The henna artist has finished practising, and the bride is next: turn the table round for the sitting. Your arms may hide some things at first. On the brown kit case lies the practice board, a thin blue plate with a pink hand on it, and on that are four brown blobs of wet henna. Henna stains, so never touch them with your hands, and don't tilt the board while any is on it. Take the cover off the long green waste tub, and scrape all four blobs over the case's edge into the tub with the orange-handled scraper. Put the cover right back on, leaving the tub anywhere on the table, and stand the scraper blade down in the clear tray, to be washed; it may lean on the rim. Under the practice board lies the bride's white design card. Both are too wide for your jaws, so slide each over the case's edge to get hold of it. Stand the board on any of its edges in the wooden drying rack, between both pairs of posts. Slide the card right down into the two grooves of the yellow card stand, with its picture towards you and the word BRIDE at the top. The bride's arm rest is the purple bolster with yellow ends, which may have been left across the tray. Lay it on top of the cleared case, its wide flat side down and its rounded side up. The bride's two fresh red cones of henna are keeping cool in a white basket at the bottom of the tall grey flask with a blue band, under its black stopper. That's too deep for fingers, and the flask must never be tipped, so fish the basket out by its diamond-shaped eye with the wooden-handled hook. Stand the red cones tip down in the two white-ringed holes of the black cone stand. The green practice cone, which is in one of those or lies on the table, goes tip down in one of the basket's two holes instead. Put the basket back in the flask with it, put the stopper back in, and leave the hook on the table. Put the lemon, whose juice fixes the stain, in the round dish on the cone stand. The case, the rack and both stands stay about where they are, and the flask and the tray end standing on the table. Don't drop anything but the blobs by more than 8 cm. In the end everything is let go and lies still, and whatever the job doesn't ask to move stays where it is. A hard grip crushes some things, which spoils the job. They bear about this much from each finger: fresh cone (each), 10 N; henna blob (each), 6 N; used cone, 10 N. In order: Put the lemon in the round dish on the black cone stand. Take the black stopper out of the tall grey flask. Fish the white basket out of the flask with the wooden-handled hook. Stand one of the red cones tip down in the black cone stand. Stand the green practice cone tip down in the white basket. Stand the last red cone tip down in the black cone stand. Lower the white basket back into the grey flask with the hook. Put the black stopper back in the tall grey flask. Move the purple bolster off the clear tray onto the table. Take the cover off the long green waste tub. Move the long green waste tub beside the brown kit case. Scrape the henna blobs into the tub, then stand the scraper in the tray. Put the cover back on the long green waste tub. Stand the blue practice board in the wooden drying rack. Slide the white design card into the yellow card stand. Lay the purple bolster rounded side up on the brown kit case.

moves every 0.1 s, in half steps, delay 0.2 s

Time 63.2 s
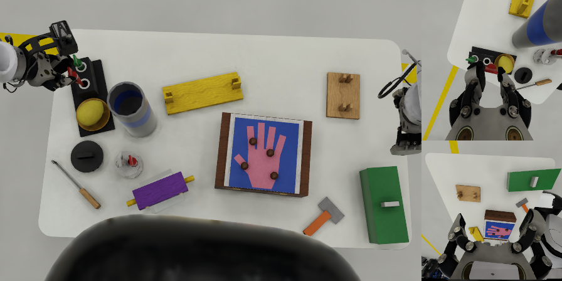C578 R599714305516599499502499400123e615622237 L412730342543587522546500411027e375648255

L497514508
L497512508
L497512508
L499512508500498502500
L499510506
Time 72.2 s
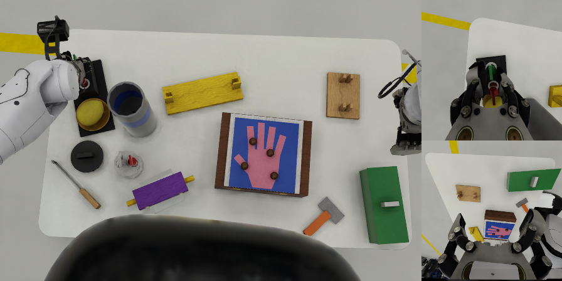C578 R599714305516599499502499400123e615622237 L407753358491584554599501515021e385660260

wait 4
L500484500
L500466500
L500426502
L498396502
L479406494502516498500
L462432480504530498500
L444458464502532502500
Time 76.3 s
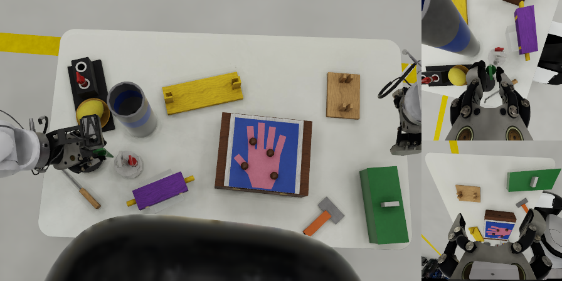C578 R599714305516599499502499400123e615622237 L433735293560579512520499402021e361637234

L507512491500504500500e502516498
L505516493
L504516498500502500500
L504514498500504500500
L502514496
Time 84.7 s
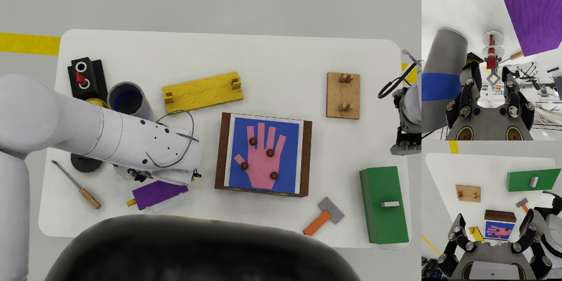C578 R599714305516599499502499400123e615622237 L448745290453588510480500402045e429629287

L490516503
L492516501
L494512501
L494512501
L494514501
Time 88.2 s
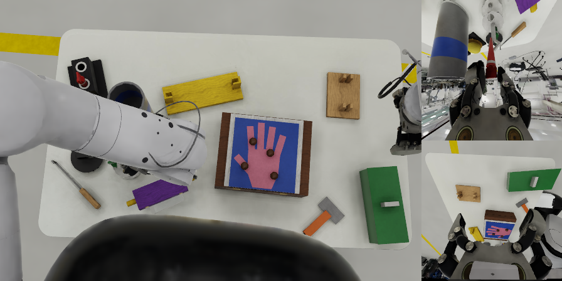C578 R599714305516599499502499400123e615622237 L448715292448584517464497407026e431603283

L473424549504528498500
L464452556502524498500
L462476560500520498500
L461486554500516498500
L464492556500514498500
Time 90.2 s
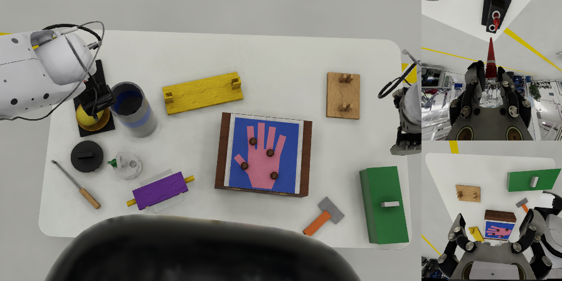C578 R599714305516599499502499400123e615622237 L417706344476587544412500452026e402594273

L471562533498516500500
L478538520498510500500
L480540520500510500500
L483552528500514500500
L476558523498512502500
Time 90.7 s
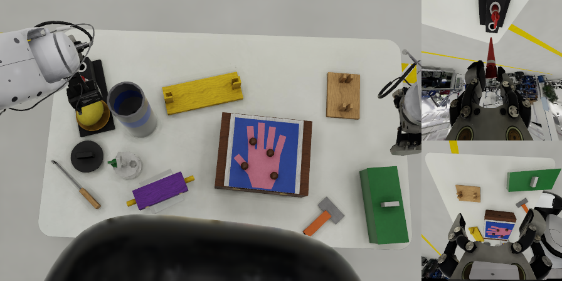C578 R599714305516599499502499400123e615622237 L412717352484587547407502464026e403602277

L480548520500512500500
L487526511500506500500
L488524505498502502500
L495526509
L495528507500504500500
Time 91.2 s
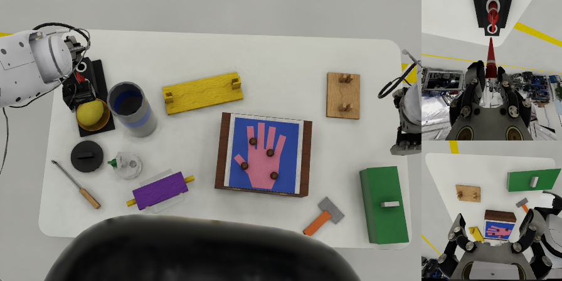C578 R599714305516599499502499400123e615622237 L409728356487587547404501472026e404610280

L497522506
L494516505
L496516504
L498516504500504500500
L498516504
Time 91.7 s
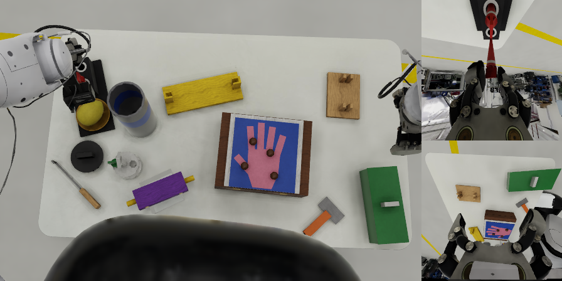C578 R599714305516599499502499400123e615622237 L408733357488587547404501474026e405614281

L496512504
L496508502
hold
hold
hold
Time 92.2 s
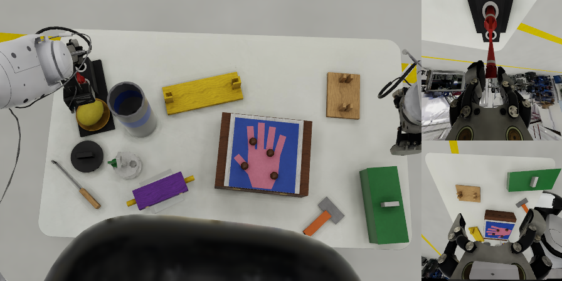C578 R599714305516599499502499400123e615622237 L408735358489588547403501475026e405617282

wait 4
L502508500
L502516498502500500500
L500520498
L500520498
L500528500
L500532500
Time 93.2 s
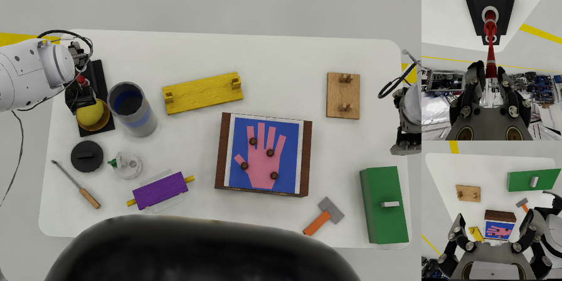C578 R599714305516599499502499400123e615622237 L407739357489587548403501475026e406620283

L500524498
L500518500
L500518502
L500518500
L500516500
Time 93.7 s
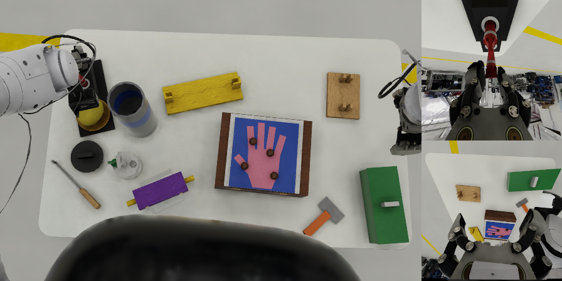C578 R599714305516599499502499400123e615622237 L407745357489587548403501476026e407624283

L500510502
L500510500
L500512500
L500514500
L500508500502500500516
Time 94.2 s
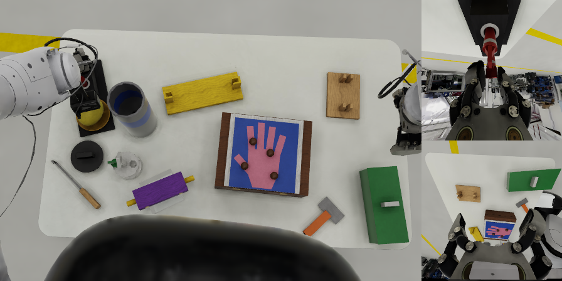C578 R599714305516599499502499400123e615622237 L407748357489587548403501476026e408627284

L502502500502500500516
L502500500500500500511
hold
hold
hold
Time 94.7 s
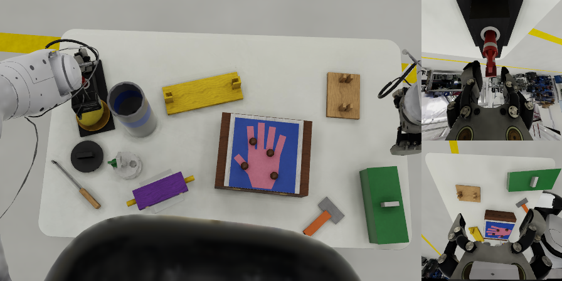C578 R599714305516599499502499400123e615622237 L408749358489587549403501476042e407626283

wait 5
L499458490
L500416482
L487428467500494500500
L478464446500490498500
L478490440496490498500
L476494442496490498500
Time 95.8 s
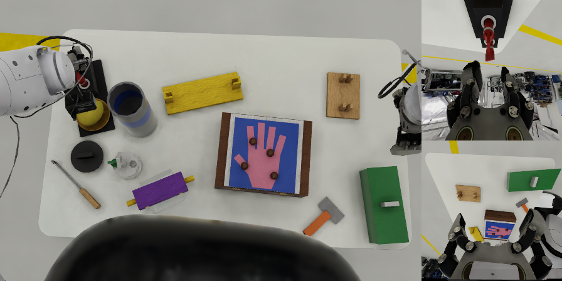C578 R599714305516599499502499400123e615622237 L406737350488587547404501472042e402616281

L475496438498490498500
L471502431498488498500
L481504430498488496495
L486506427496488496495
L491508433496488498500
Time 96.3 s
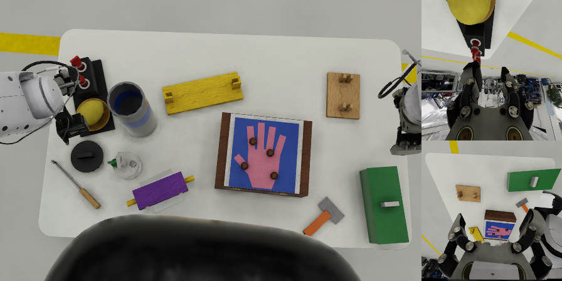C578 R599714305516599499502499400123e615622237 L400737334485589544407502463040e394611276

L499512434498488498500
L507514431498488498500e472510483
L509516431496488498500
L517520434496488496500
L523522433496490496500
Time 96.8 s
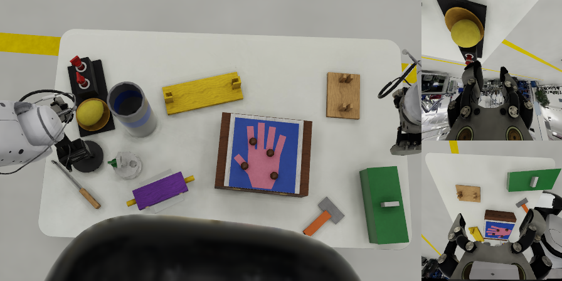C578 R599714305516599499502499400123e615622237 L400740317481590540412502453037e388612272

L525524431496490496500
L525524429496488496500
L527524429496488496500
L527524431496490496500
L527526431496490498500
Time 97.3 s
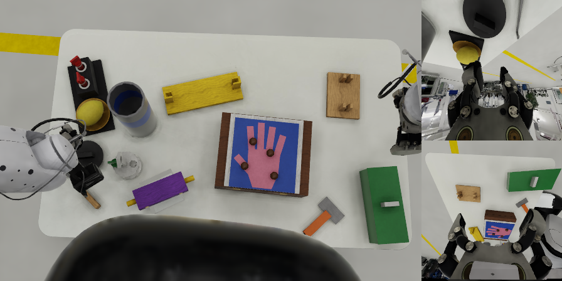C578 R599714305516599499502499400123e615622237 L406745301479591535417502444037e386617271

L527526431496488498500
L529524431496490496500
L527524431496490496500
L527524429496490498500
L525522435496490498500
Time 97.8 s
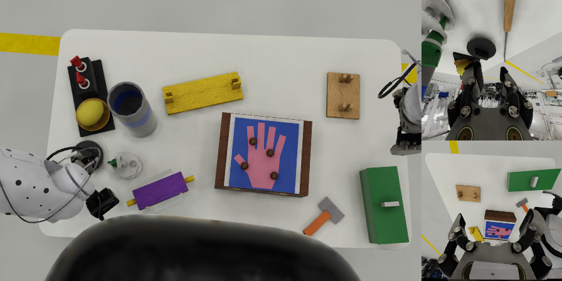C578 R599714305516599499502499400123e615622237 L412751284477592530424502436037e386626272

L518514456496494498500e495530494
L513510467498496498500e495524494
L513510467500494498500
L512512465498494498500
L511510473
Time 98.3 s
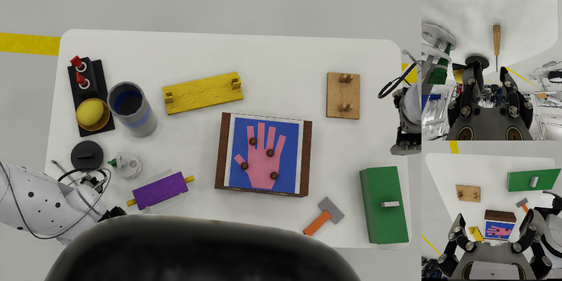C578 R599714305516599499502499400123e615622237 L416755273476593527428502431037e387633272

L508506479498496500500
L508504481
L508504485
L506506485500498498500
L506506485
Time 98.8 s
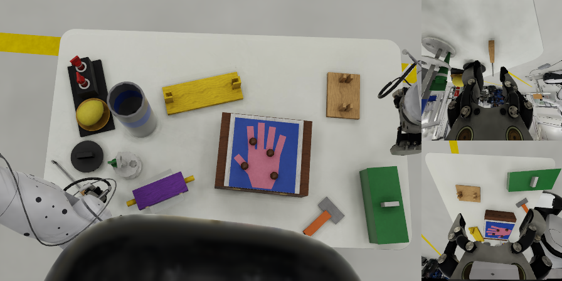C578 R599714305516599499502499400123e615622237 L418757268475594525430501429037e388637273

L505504485500498500500
L503502492
L502500496
hold
hold
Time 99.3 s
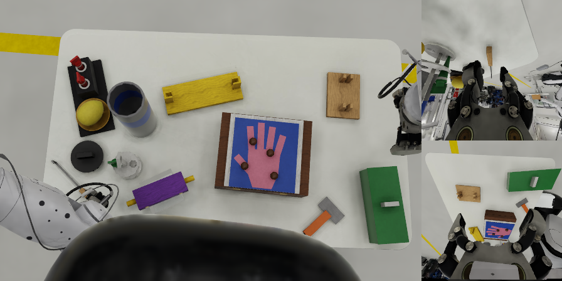C578 R599714305516599499502499400123e615622237 L419757265475594525431501428037e389640273

L498520504
L497536508
L493538513
L495532509
L497526506
L498520502
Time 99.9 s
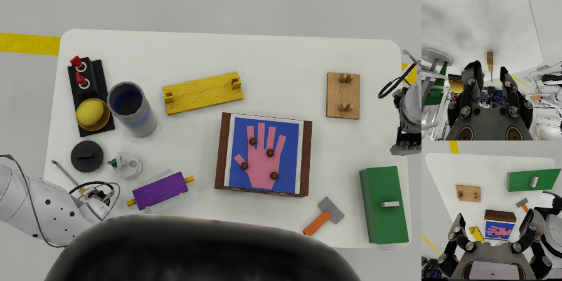C578 R599714305516599499502499400123e615622237 L418764267475594525431501428037e391643273

L498516502
L498514502
L498514504
L498514504
L498516504
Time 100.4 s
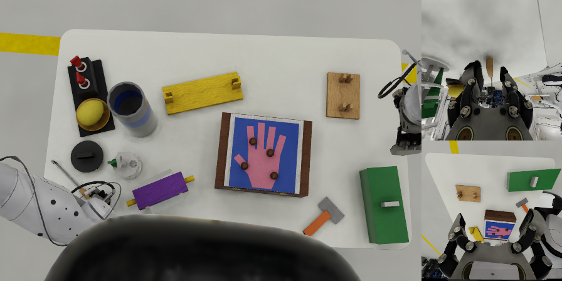C578 R599714305516599499502499400123e615622237 L417768267475594524431501428037e392646273

L500510502
L500504502500500498463
L500500502500500498463
L496500502500498500477
L496500502500500502487
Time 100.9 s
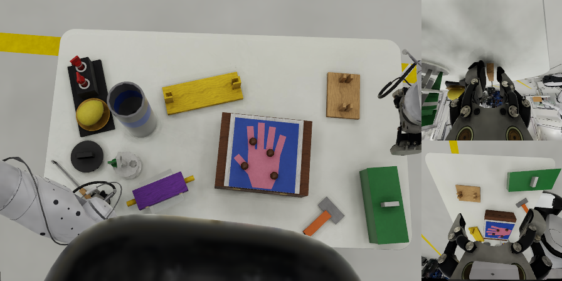C578 R599714305516599499502499400123e615622237 L418770268476594524431501428014e393647273

L498500502500500500487
L498500502500500500487
hold
hold
hold
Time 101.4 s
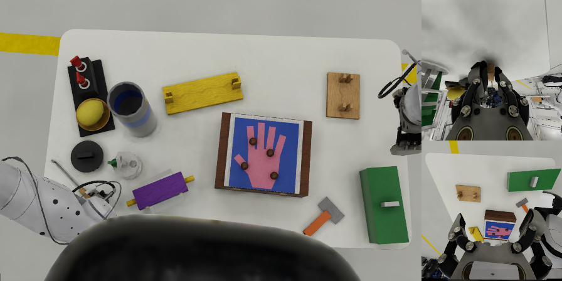C578 R599714305516599499502499400123e615622237 L417770268476594524431501428014e390643272

hold
L490464501498498496490
L480428502495494492490
L477428506490488483490
L475444511483482476490
L469450515483480474490
L472450517485480473490
L477448514485480473490
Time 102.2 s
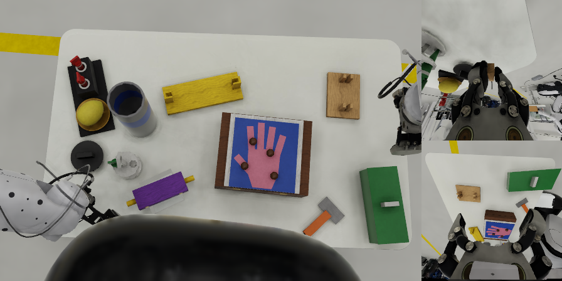C578 R599714305516599499502499400123e615622237 L411756269490599510439502421014e377628262

L484448518485480473490
L492444523487482471490e452484406
L501442524489482471490e458496408
L517440524491480469490
L525436526491482469490
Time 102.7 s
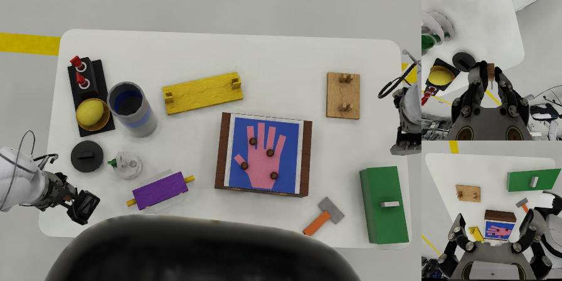C578 R599714305516599499502499400123e615622237 L408742270515599493453501412014e364619242

L539432526493484469490
L547430527493484469490e501472494
L559426528494486466490e513442527
L551426523493490471490
L560426520493488469490
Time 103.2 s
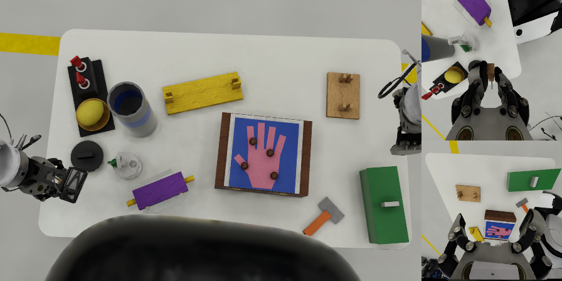C578 R599714305516599499502499400123e615622237 L420724275545588488468504406014e361617232

L563426522493486469490e514458521
L564424519492486467490e519452528
L560430512491490469490
L564430513491488469490
L568424517490488467490e509482513
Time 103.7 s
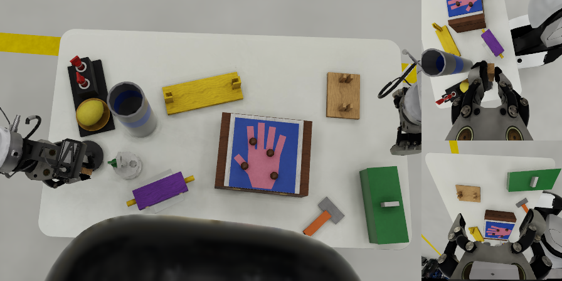C578 R599714305516599499502499400123e615622237 L436705280571569489481504402014e363608236

L566426517492488467490e512478519
L562436514493488471490
L552464515493488475490
L540490520496488480490
L522528522497488488490e510518537
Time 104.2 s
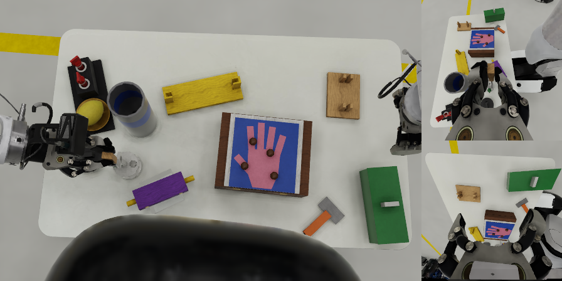C578 R599714305516599499502499400123e615622237 L452688285589546495494501400014e365607239

L510546521497490494490e515514543
L503548512496492500490
L503536510498494500490
L503530508498496500490
L503526508498496500490
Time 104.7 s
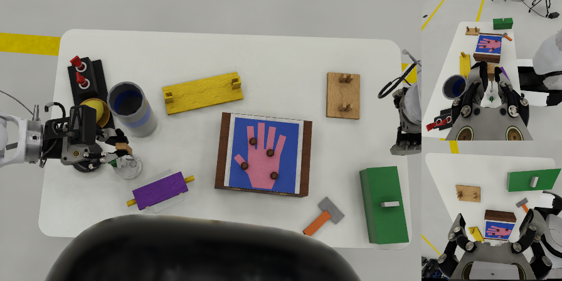C578 R599714305516599499502499400123e615622237 L455697290591541503504500400014e367611246

L503520506
L503516506500498498490
L503514506
L502514504500496500490
L503512506
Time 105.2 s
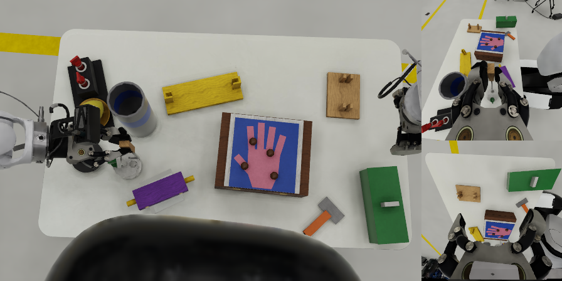C578 R599714305516599499502499400123e615622237 L455702292591541505506499400014e368613250

L502512502
L502506502
hold
hold
hold
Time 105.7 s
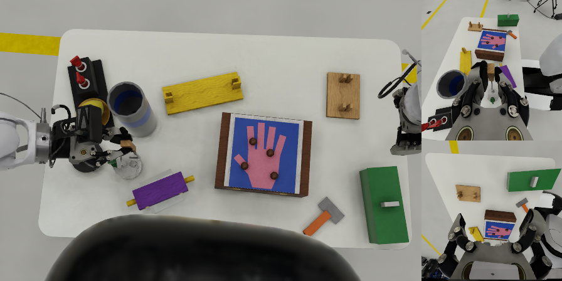C578 R599714305516599499502499400123e615622237 L455704293591541507508499400014e369614251

L492498497
L479496494
L469498495
L468498499
L466500500
L466500500
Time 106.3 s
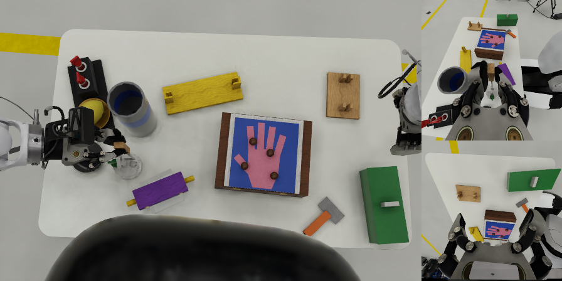C578 R599714305516599499502499400123e615622237 L450703292591541506507499400014e367614248

L480492500
L494484501
L502478500
L502478498
L502476498
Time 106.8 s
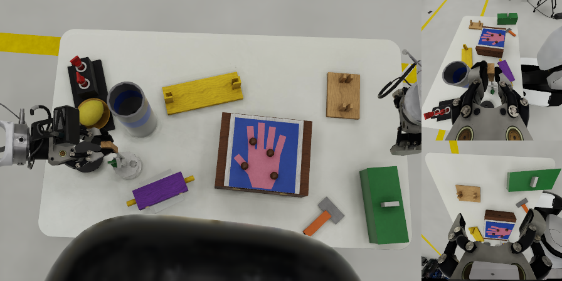C578 R599714305516599499502499400123e615622237 L446701292591541507508499400014e365614243

L502476500
L502474500
L502474500e492504477
L504484500
L504492500
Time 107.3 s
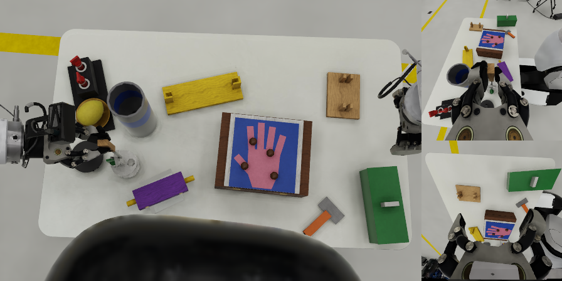C578 R599714305516599499502499400123e615622237 L445696291591542507508499400014e363613239

hold
hold
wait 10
L500486502
L500472502500496500490
L501450506500490500490
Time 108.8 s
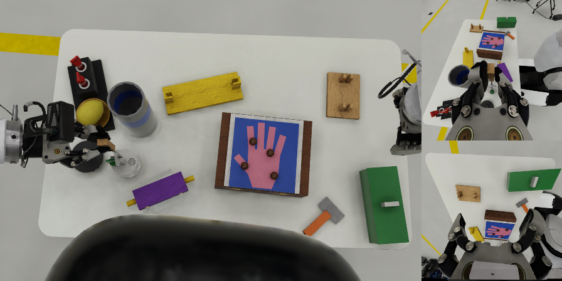C578 R599714305516599499502499400123e615622237 L446694291591541506508499400014e363612236

L501436506500490500490
L499416506504488502490
L497406506504486502490e549372485
L494404503502486502490e556378476
L494410503500486504490
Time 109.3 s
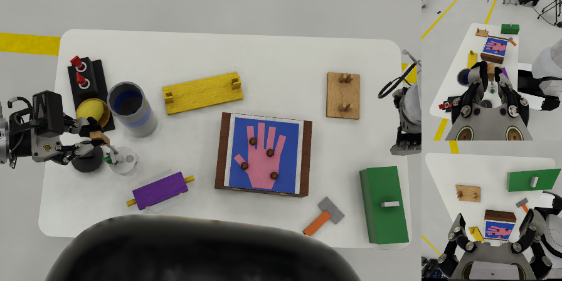C578 R599714305516599499502499400123e615622237 L446676292590540516519498402014e367597230

L497410508500486504490
L499408512502486502490
L500412520502486502490
L503414526502484502490e573432466
L506426538502484504490e573440484
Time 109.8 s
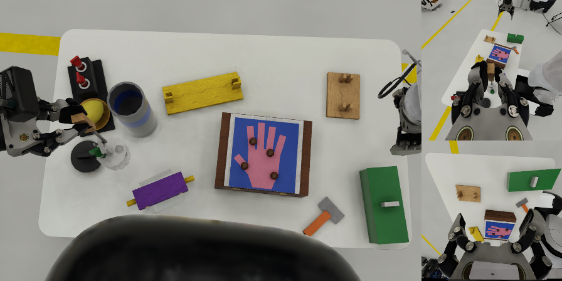C578 R599714305516599499502499400123e615622237 L446653295587541528532497405014e381575222

L509440547502486504490
L510458559502490504490
L513470565500492504490
L509484545500494502490
L509496547
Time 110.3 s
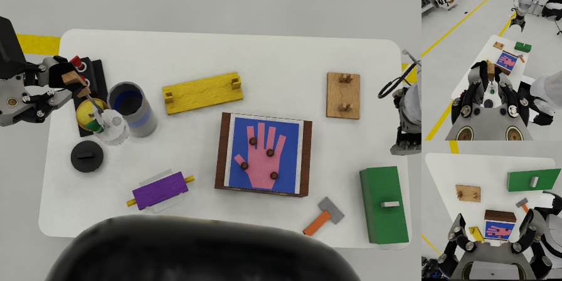C578 R599714305516599499502499400123e615622237 L449638308582541539543498410014e394565221

L510502557500496502490
L509502547
L508506537
L508508535
L505510532
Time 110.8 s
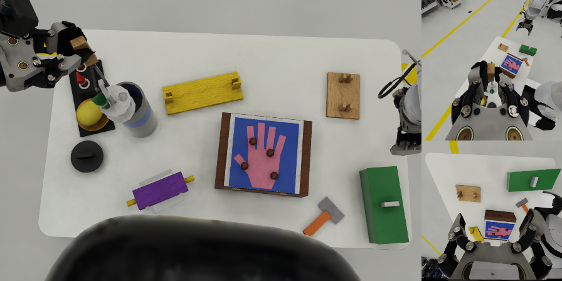C578 R599714305516599499502499400123e615622237 L451638319581541541546498411014e397564230

L504514522e488512519
L502516518502498500490e486512516
L501512514
L501506508
L500506504
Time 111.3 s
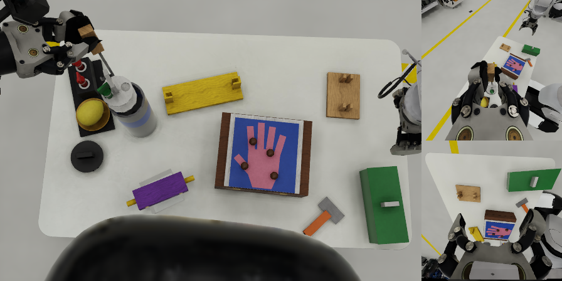C578 R599714305516599499502499400123e615622237 L452641323581541542546498411014e396566236

L500510504
L500512504
L502510502
L502508502
L502504502e490506499
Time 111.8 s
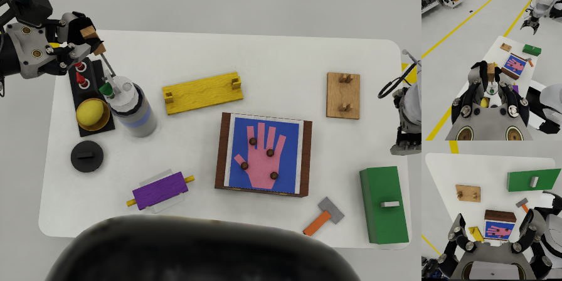C578 R599714305516599499502499400123e615622237 L452644324581541542546499411014e395567237

Le490506497
hold
hold
hold
hold
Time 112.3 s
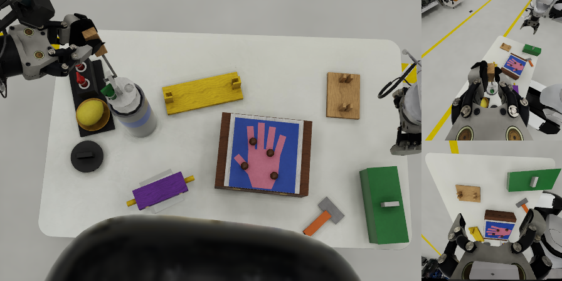C578 R599714305516599499502499400123e615622237 L452644324581541542546499411014e394568238

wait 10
L500504500
L500510500
L500516500
L500520498
L500524498
L502528498
L502538496
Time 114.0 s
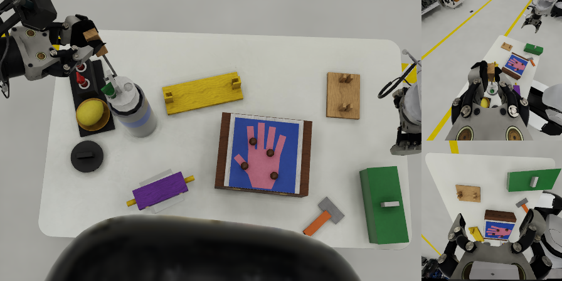C578 R599714305516599499502499400123e615622237 L452647325581541542546500411014e393570240

L502548496
L504554496
L504554496
L502562496
L500572496
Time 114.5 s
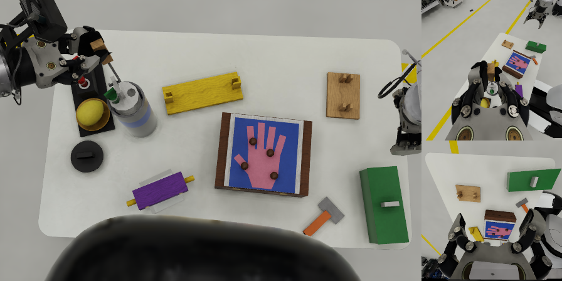C578 R599714305516599499502499400123e615622237 L452658325581541542546500411014e390575246

L500554496
L500554496e483536526
L500564500e481546532
L500560496
L502558496
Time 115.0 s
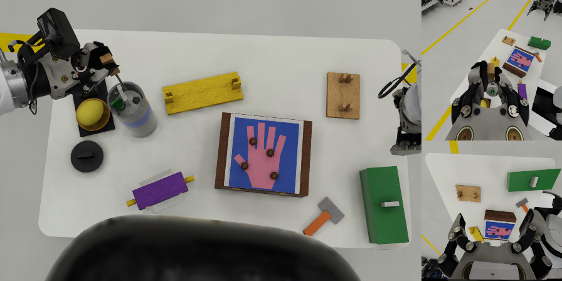C578 R599714305516599499502499400123e615622237 L452674325581541542546500411014e388583254

L502566498
L500560496
L500560496
L500568498
L499560494
